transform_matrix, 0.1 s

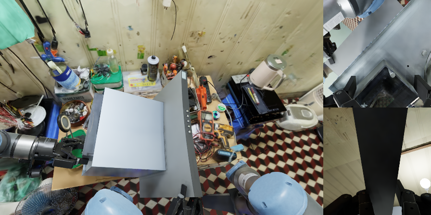R 122 14 377, 88 -28 38, 11 90 42, 38. L 300 351 327, -17 -89 -43, 75 17 -64, 87. Camera 122 165 979, 46 -16 -87, -17 -98 9
right matrix: 0.458 0.111 0.882 0.122 0.327 0.901 -0.284 0.014 -0.826 0.418 0.377 0.377; gripper: 0.038
left matrix: -0.643 0.747 -0.167 0.300 0.430 0.172 -0.886 0.351 -0.633 -0.642 -0.432 0.327; gripper: 0.087

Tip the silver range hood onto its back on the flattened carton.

right matrix: 0.459 0.110 0.882 0.123 0.326 0.902 -0.282 0.014 -0.827 0.417 0.378 0.377; gripper: 0.027
left matrix: -0.645 0.749 -0.154 0.305 0.419 0.178 -0.890 0.348 -0.639 -0.639 -0.429 0.328
